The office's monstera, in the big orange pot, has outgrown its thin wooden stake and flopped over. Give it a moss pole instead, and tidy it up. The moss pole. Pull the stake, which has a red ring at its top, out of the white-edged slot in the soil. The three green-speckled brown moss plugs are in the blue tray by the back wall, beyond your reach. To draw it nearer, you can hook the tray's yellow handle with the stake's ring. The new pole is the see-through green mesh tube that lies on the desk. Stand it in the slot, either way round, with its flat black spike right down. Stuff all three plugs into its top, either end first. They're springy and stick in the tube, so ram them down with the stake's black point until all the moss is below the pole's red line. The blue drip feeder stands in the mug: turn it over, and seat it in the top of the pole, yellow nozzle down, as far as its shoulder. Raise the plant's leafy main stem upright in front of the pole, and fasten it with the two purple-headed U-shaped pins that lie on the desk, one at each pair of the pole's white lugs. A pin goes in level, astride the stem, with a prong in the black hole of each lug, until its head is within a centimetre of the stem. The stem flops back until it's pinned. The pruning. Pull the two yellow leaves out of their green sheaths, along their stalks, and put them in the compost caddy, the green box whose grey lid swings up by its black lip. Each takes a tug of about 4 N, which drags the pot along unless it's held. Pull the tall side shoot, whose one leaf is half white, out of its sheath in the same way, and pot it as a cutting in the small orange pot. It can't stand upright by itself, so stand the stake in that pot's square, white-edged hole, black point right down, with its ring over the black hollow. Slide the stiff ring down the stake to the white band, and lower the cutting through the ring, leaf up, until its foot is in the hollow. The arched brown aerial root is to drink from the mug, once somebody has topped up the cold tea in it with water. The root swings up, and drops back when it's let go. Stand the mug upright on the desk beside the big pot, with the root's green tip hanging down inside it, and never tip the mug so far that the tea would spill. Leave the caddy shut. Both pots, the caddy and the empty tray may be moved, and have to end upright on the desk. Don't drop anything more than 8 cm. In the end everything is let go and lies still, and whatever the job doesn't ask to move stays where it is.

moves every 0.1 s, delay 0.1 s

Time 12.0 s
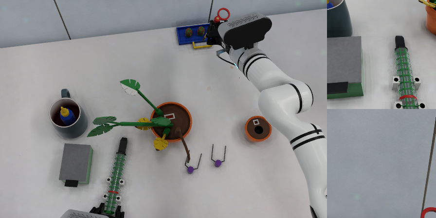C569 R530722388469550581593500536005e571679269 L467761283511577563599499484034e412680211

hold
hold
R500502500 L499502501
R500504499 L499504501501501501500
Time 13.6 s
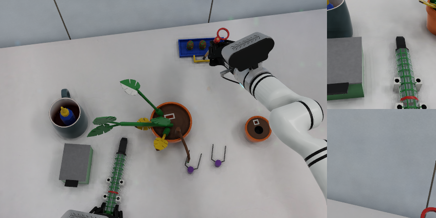C569 R530728375461553576589499546005e582681263 L467761284511576564599500484025e415681204

R508503473497495499495 Le507501488
R507503473498494498495
R507503473497495498495
R507502473497495499495
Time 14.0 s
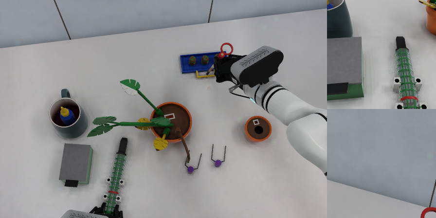C569 R532729364457556571585498553005e591681257 L467761284511576565599500484025e416681202

R506502473497494499495
R507502475498495499495
R505502484499497499495 Le506501491
R504502487498498499495 Le507501490
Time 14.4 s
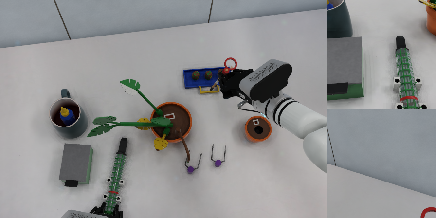C569 R534729355453558566581499559005e597679252 L467761284511576564599500483025e417681201

R502501487498497499495
R502501487499497500495
R502501490
R502501492499499500495
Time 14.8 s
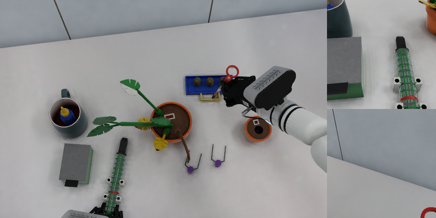C569 R535729351451559564579499562005e600679250 L467761284511576565599500484025e417681200

R501501493
R501501493499498499495
R501501494
R501501495
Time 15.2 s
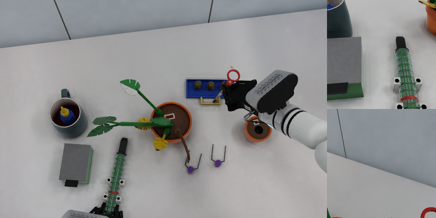C569 R535729348450560563578499563005e601678249 L467761284511576565599500484025e418681200

R501501494499499500495
R500501494 Le506500492
R501501497 Le506500492
R500501498
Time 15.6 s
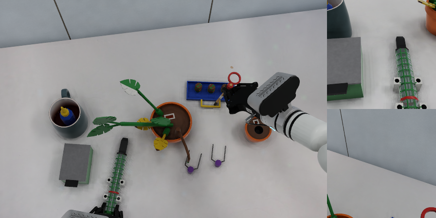C569 R535729347449560562577499564005e602678248 L467761284511576564599500484025e418681199

hold
hold
R499498500 L499496500
R499495501 L499492500
R501483500499498500495 L499481501502501501490
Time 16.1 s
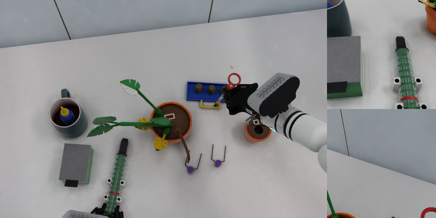C569 R535728346449561561577500564005e603677248 L468760283511576564599499484025e418681198

R502473498498498500495 L499473501504502502490
R510469484496495500495 L500470499507505503490
R516472470493491501495 L500471498510507504490
R522482466495491502495 L500476499511508504490e504487469
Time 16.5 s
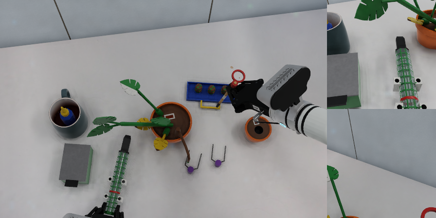C569 R538717340444563553572505570005e609672248 L469750282514571569597503478025e417678194

R521490468499492504495e516491473 L500481500511507504490e508488470
R520495466499493505495e510498469 L500484500510506504490
R513498476498496504495 L499489500507505504490
R511499476502497503495 L500487504507505505490
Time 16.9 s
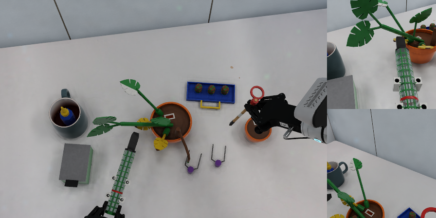C569 R545713328435561546563509577005e615667237 L471743282518562576595509470025e418674186

R512497471508496503495 L502482508509506506490
R514499465508497504495 L504479510511507505490e511495484
R510500472506500504495 L505478518511507506490e509500492
R507501480504501503495 L506479525510507507490
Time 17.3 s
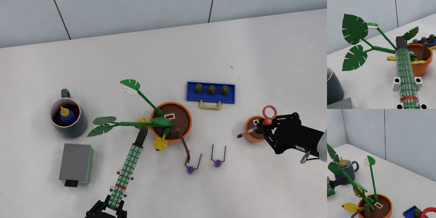C569 R550712317431553550559501581005e614668224 L473737285521554581591519464025e418673184

R504500487503501502495 L507479526509506506490
R502500494 L505481528507505506490
L506482532505504506490
L508480536505504506490
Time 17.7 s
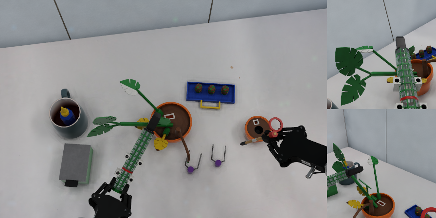C569 R551713314431551552560500580005e613669218 L476730296524549584586529458025e417677192

L505486525504503504490
L505486525502503505490
L505486530501504508490
L509479537502505508490e500509548
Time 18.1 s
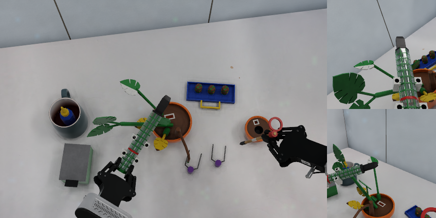C569 R551712314431550552560500580005e612669217 L478727304524550583582535455025e415680204

L506486524502503505490e503506527
L509485522502504506490
L509484528501506512490
L509481528502505510490
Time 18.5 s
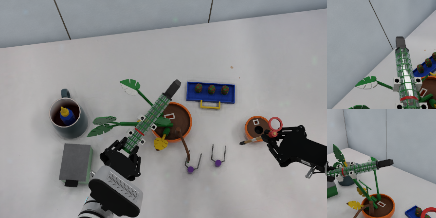C569 R551712314431550552560500580005e612669217 L481722316523553582573546450025e415682223

L512481523501506511490
L510482523501508515490
L513478522502510516490
L512482517502510516490
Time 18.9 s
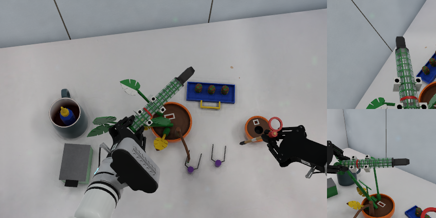C569 R551712314431550552560500580005e612669217 L485717324520557579557559443025e418679242

L510483513502509516490
L510484511502509516490
L510484510502510516490
L510485508502510516490
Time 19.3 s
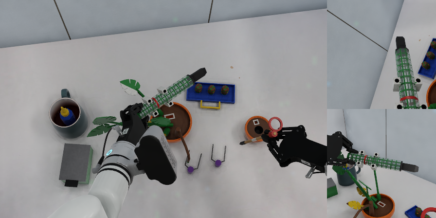C569 R551712314431550552560500580005e612669217 L489712328516561577533571437025e424672257

L508486507502510516490
L509487506502510516490
L509488505502510516490
L509489504502510516490
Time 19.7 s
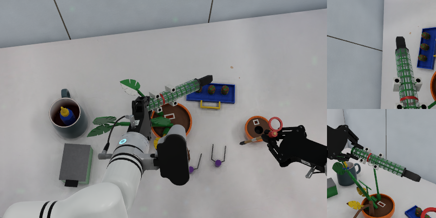C569 R551712314431550552560500580005e612669217 L491708329512563577509576436025e429666266

L509490504502510515490
L509491503502510515490
L509492502501510516490
L510492502501511516490
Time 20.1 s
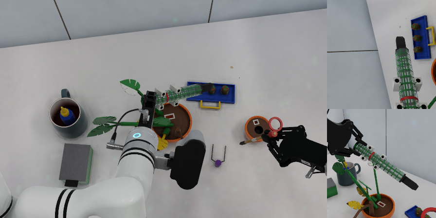C569 R551712314431550552560500580005e612669217 L493705331506564577479576438025e436659273

L510493502501511516490
L509495502501510516490
L509496502500510516490
L510496501500511516490
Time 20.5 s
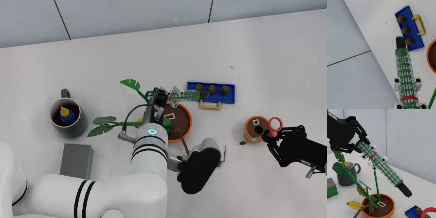C569 R551712314431550552560500580005e612669217 L495703332500564577454568444025e443653277

L509497502500511515490
L509498502499511515490
L509499502498510516490
L510499502498510516490
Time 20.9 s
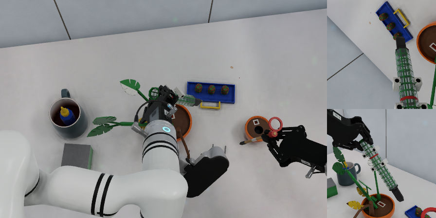C569 R551712314431550552560500580005e612669217 L497702333495564577432554451025e449647279

L510500502498511515490
L510501502498511515490
L510502503497511516490
L511503503497511516490
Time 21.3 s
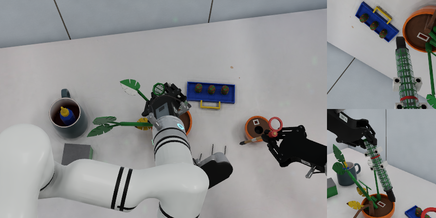C569 R551712314431550552560500580005e612669217 L498702335490563577415534461025e455642280

L510504504497510514490
L510505503496509512490
L508505501497507509490
L508505500497507508490
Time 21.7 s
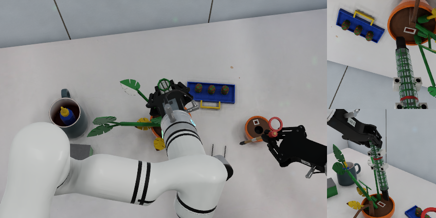C569 R551712314431550552560500580005e612669217 L500702337486563576406516469025e461639280

L508505501496507509490
L508504502496507509490
L508505500497506507490
L507505499497505505490
